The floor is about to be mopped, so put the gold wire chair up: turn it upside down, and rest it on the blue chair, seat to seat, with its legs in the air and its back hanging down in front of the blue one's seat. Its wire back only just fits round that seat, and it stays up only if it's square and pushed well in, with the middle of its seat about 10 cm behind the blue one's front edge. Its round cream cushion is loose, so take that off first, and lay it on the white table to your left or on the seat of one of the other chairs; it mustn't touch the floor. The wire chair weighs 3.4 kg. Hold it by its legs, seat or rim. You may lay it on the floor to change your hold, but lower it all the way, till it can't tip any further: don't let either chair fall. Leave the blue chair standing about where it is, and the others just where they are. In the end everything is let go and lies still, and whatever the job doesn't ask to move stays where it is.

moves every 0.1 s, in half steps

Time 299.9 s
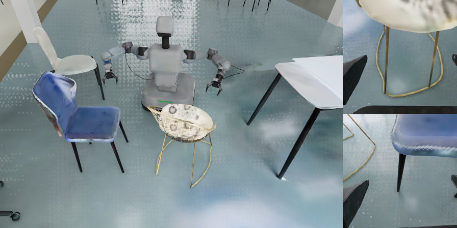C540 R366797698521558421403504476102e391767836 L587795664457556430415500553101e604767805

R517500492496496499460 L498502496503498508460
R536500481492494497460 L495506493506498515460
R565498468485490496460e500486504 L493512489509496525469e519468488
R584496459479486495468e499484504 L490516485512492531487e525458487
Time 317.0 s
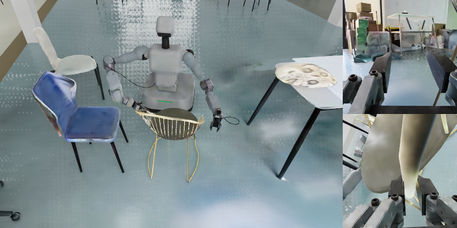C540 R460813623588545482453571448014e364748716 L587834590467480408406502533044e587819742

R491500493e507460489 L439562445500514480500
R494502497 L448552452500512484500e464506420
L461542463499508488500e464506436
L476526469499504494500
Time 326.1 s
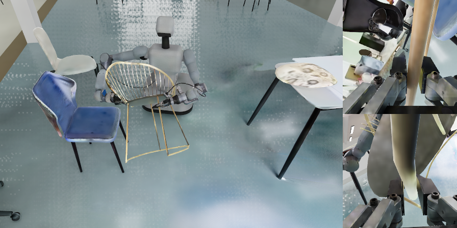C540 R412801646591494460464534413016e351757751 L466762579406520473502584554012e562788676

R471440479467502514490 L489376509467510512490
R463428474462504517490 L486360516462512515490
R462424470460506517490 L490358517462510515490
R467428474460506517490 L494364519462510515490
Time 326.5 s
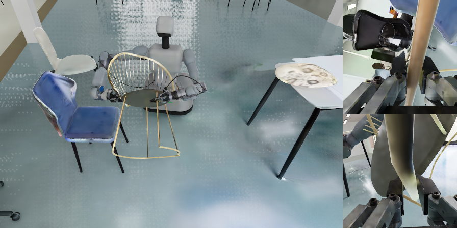C540 R405793642591497458459508409017e350755752 L462749583403513478505594535012e560784674

R469428474462506515490 L497366521462508515490
R469426474462506515490 L499368524462508517490
R469424474462506517490e499500512 L504368530462508517490
R469420476460508517490e498502514 L506370532462508515490
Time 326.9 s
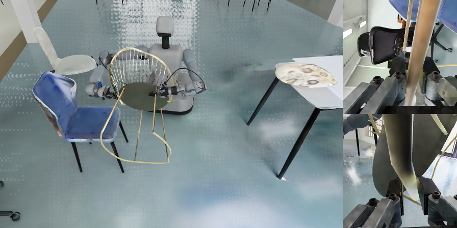C540 R399785638590500456456481412018e350754753 L460737587402507482505599514013e561780672

R469418476460508515490 L506370535460508515490
R469420480462508517490 L507374537460506517490
R471418479462508517490 L511378539462506517490
R471416481460508517490 L513388541459506513490e670320521
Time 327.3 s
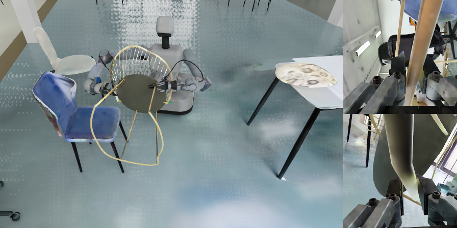C540 R394774635588501452458455421018e350753755 L459725592401499485500600491013e572769672

R469418482460508517490 L513398543459508509490e641278533
R468416484462510517490e500504514 L517408540459508509490e595278539
R472408483460510515490e500516516 L527410539457506509490e559324537
R480402486457510513490 L535410538455504510490e538398532
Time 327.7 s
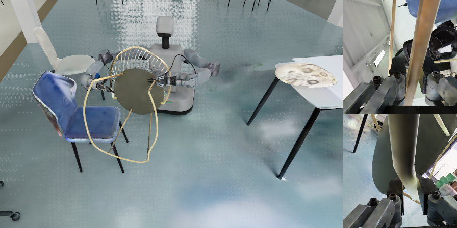C540 R389765633585503448463432437017e350755758 L459718599401495490498594467013e588739676

R482402488459510513490 L532408532459500511490
R479402491459510513490 L524404527464500517490
R479400491459510513490e515568492 L520398530464500519490
R483394494459510511490 L523396525466500518490
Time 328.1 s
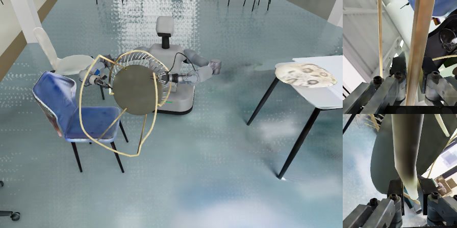C540 R386755631582503442472415456016e352767758 L461713603401492491498584446012e591736679

R486392500457510513490 L525404523466498516490
R488390501458510515490e523562475 L528410517466496516490e514482512
R495388507459510513490 L532410514466498518490e512480513
R501390508460512515490 L535416504467496514490
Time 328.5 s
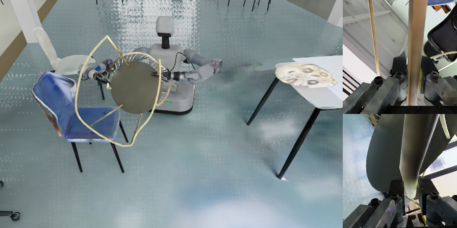C540 R384743629577502436484404477015e356777754 L464708605401486492496571429011e593735680

R507392509460514515490e518536480 L537424493469494512490
R522392513462514515490 L543428476471494512490
R531390518464516515490 L546428466473494511490
R543400521468520516490e521538491 L546438450475494509490
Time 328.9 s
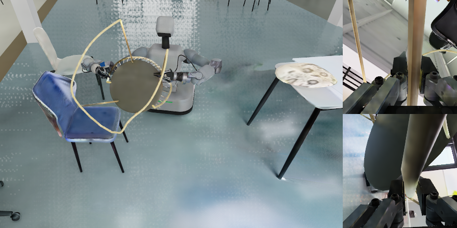C540 R388732629568501426498400497015e359784753 L470706599402485492498558419010e591735679

R551412522470522516490e527546489 L545446440478494505491
R546432527467520514490 L530462436480492502491
R536448530466520516490 L514472438478490501491
R521458524477510507490 L508464467484494502490
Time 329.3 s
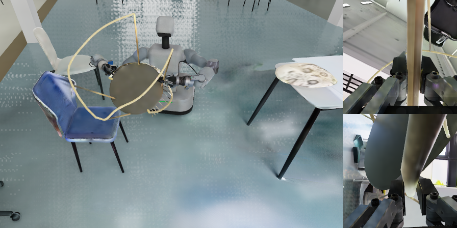C540 R393728630556498417511401509015e364794753 L473709587401488488504549413011e585733676

R505474524478506503490 L491474479488492501490
R486492520474510503490 L473482481484490500490
R478506519476512503490e536548528 L461496479484488498490
R480506521480510502490e527534537 L461500479490490497490
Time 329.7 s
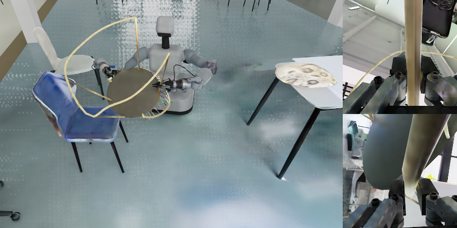C540 R390735631548493413518403518014e372804757 L467717579402494480516543411011e582734673

R480504521480508500490 L457498481491492495490
R478508519482508498490 L453494482489492495490
R490490517486504498490e504506536 L471478492492496501490
R490488519486504498490e494496549 L469478494494498501490
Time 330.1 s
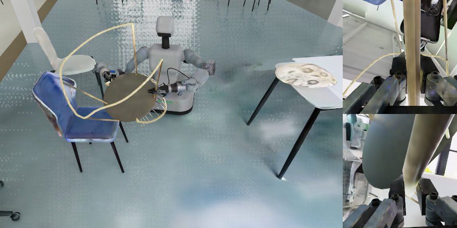C540 R385744631543490410521404521014e377810764 L460725575403501474524539411012e577734671

R486498520484506500490 L460484487492494497490
R482512520484508498490 L449498482491492495490
R492492519486504498490e503500538 L467480494494498501490
R493486521486504498490e492490551 L465478496494498501490
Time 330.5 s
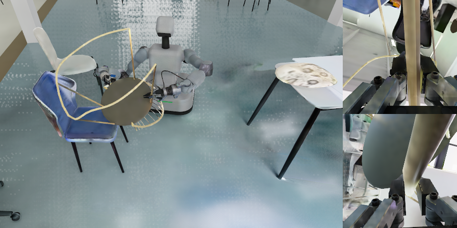C540 R381753632537487408522405522014e381813771 L452733570405507469531536412011e572734669

R489496524484506500490 L455484492492496499490
R483514524484508498490 L444498489493494495490
R493492521486504498490e503494540 L461482497494498499490
R493488523486504498490e489482554 L460478501492498501490
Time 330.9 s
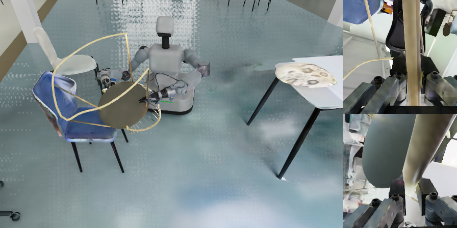C540 R377762634531485406524406523014e384814778 L445741568407513466537533413011e567735667

R491496527484506500490 L451486496492496499490
R488514530484508498490 L441504493493494495490
R495492523486504498490e499486540 L458486499e473508491
R493484523484506498490e484472550 L456480503492500503490e473510493
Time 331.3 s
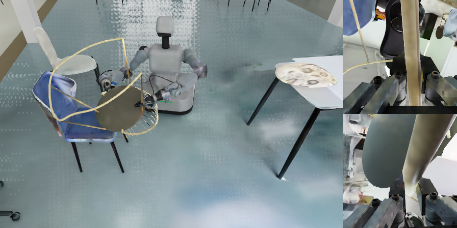C540 R372772638524482405526406524014e388814788 L436749565410518461543529414012e560737665

R493492527482508502490 L448482500492498503490
R490510531482508500490 L436496500492496499490
R497492523486504500490e496484531 L454484504
R495486525482506502490e492478535 L453482508492500503490
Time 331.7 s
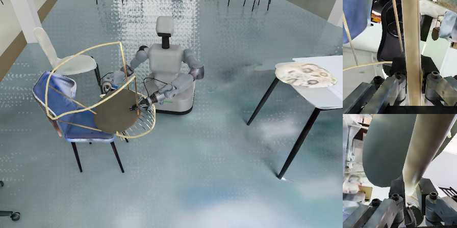C540 R368781641517479404529408526014e390812796 L428756564412521458547525415012e554739663

R498488532479508509490 L442484507491498505490
R491504537479512507490 L431498509488496503490
R495486525482508504490 L451488512493500505490
R498478531479510511490 L448482517491500509490
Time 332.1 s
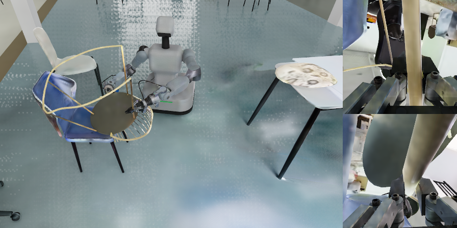C540 R365790647510474404536411528014e395813801 L420763563414520453551521416010e549742663

R499476540472514520490e526506517 L438478518488498514490
R494476535475512513490e520504514 L441484526489500511492e473528497
R496476529478508515490 L447482525491502511492e478528499
R505468528476506517490 L450476522492500515491
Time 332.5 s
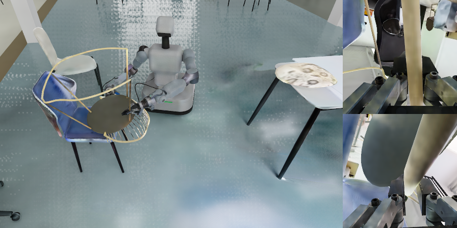C540 R362796653504467406548418531015e400814804 L412768565415514449553519417010e544748662

R503468526478508515490 L448472523492500515491
R505464522479506513490 L455472524494502513491
R510454513481500508490 L464464521495504509491
R511452511483498508490 L468464518495504509491
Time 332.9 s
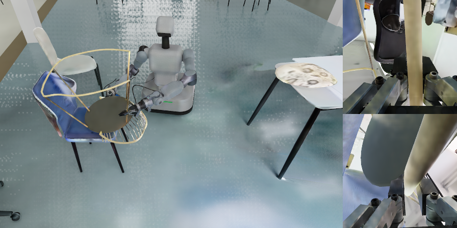C540 R360800656501464407554422531015e403815805 L408770566416510447554520418010e541752662

R513452508483500510490 L470464518495504509491
R511452507483500508490 L472468518495504509491
R511450507483498506490 L472464518495504507491
R511448505483498508490 L472462516495504507491
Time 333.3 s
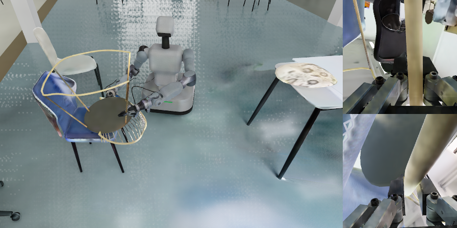C540 R360803657500462407557424531015e404816805 L406772566416508447554520418009e540754662

R511446505483498508490 L472462516495504507491
R513446504483498508490 L474464515495502507491
R513448504483498508490 L474466515495502507491
R513444504485498506490 L476462517495504507491
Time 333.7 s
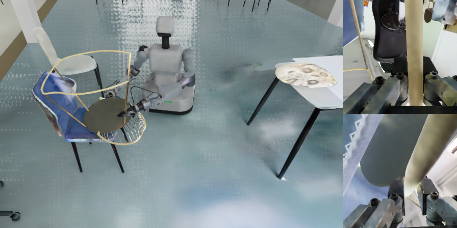C540 R359804658500461408559425531015e404816804 L405773566416508446555520419009e539755663

R514440502485496506490 L480460517495506507491
R514438502485496506490 L480460517497506506491
R514438502485496506490 L480460517497504506492
R514438500485496506490 L480458515497504506492
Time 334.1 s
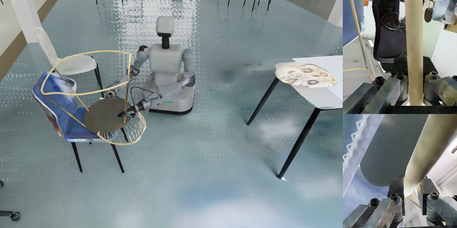C540 R359804658500461408559425531016e404816804 L405774566416507446555520419009e538755663

R514438500485496506490 L480458517497506506492
R514438500487496506490 L480456517495506507492
R514438502487496506490 L480456517495506507492
R514438500487496506490 L480456517497504504492
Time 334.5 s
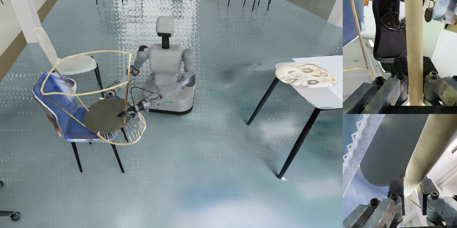C540 R359804658500461408559425532016e404816804 L405774566416507446555520419009e538755663

R514438500487496506490 L480456517497504504492
R514438500487496506490 L480456517497506506492
R514438500485496506490 L480454517495506507492
R514438500485496506490 L480454517495506507492
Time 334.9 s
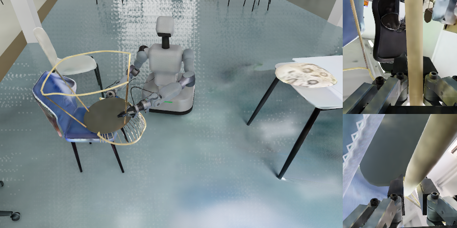C540 R359804658500461408559426532016e404816804 L405774566416507446555521419009e538755663

R514438500487496506490 L480456517495506507492
R514438502487496506490 L480456517497506506492
R514438502487496506490 L480456517497504504492
R514438502487496506490 L480456517497504504492
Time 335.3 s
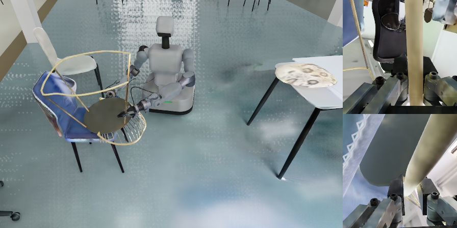C540 R359804658500461408559426532016e404816804 L405774566416507446555521419009e538755663

R514438500487496506490 L480454517495506507492
R514436500485496506490 L480454517495506507492
R514436500485496506490 L480454517495506507492
R514436500487496506490 L480456517497506506492
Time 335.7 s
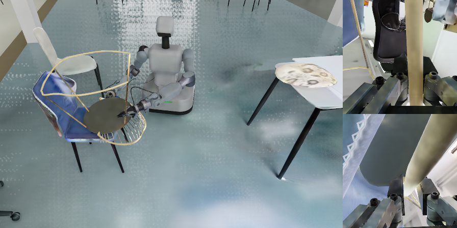C540 R359804658500461408559426532016e404817804 L405774566416507446554520419009e538755663

R514436500487496506490 L480456517497504506492
R512444502483500508490 L474458517495506505492
R511452507479502511490 L466460518491508505492
R509458509477504511490 L460462521491508507492
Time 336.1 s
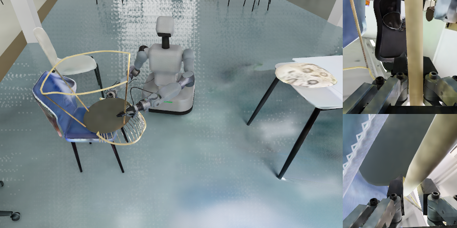C540 R359806659499458409562428532017e406818803 L403773567416506446554519418009e537756663

R509462507477504511490 L462466519491506507492
R509466505479504511490 L466472516493506505492
R506472503481504510490 L468476516492508503492
R502476504481504510490 L469480514492506503492
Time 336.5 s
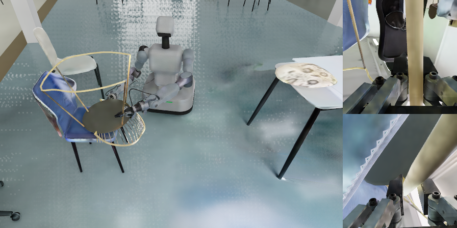C540 R359810660496454411566432533018e408820800 L399775567415504448552517416009e533757663

R500478502481504510490 L469482512493506505492
R498486502483504510490 L473492509493504505492
R500494500483504510490 L478500505495502505492
R500496500487502510490 L486508504496500502492
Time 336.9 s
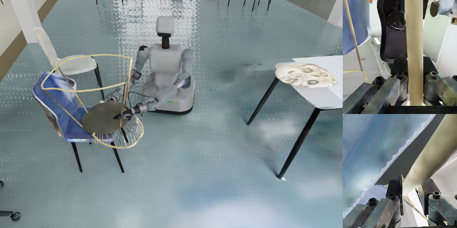C540 R357817660495450414570437533018e409823795 L397780567415503448552515416010e529760664

R500500498491500507490e487504479 L492514501498498500491
R500488498493500505490 L492498503
R500486498493500505485 L490492503498500502491
R500482500491500505486 L490490503498500502490
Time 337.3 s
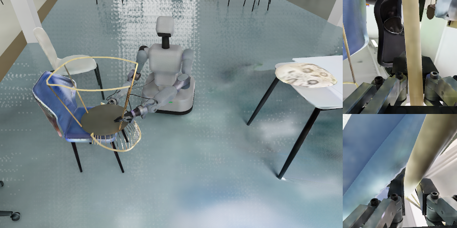C540 R357822660495450414571437532015e408823793 L398786567416505446554516417011e528762664

R498486500493500505486 L492494503
R500482500492500503486 L490488503498500500490
R500482500494500503490 L490488503
R498486500494500503490 L492492503e496512502
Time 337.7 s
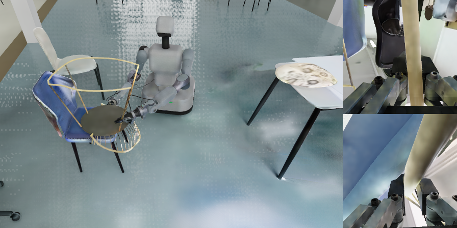C540 R357824660495450414571438532015e408823792 L398788566417505445555515418011e528763665

R498488500494500503490 L492494503e495516505
R498488500495500505490 L494496503
R498490500 L494498503
R498492500 L496500500500502502490
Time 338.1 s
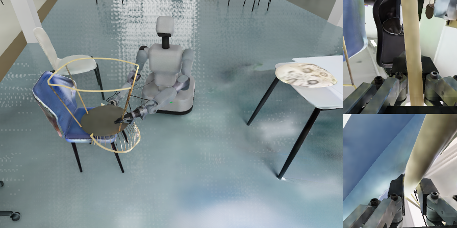C540 R357825660496449414572439533015e408824790 L397789566416504445555515418011e527766665

R496494500 L496504500
R496494499 L498504500
R496494499 L498504500
R496492500
